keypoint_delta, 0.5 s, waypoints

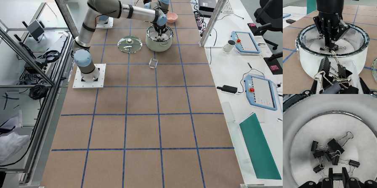R 169 915 1134, 0 100 0, -90 0 43, 18. L 99 867 1309, 27 46 -85, -95 0 -30, 64. Camera 1015, 0 88 48, 100 0 0

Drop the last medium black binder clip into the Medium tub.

R501522503485500508517500491 L500500500538500512462500488
